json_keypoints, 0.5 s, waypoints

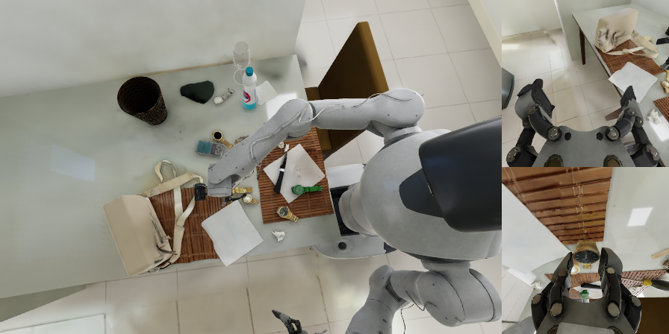R 544 -136 48, -1 0 -100, -6 -100 0, 47. L 456 339 248, 93 -26 -27, -27 -96 -1, 121. Camera 459 14 1021, -2 -24 -97, -99 13 -1
{"right": {"points": [545.0, -135.8, 168.3, 546.0, -102.5, 48.3, 541.7, -169.0, 48.3]}, "left": {"points": [345.2, 370.1, 280.9, 437.1, 271.4, 247.0, 475.5, 406.6, 249.0]}}

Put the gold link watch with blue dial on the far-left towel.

{"right": {"points": [547.0, -137.7, 242.2, 548.8, -113.8, 122.2, 545.8, -161.2, 122.1]}}
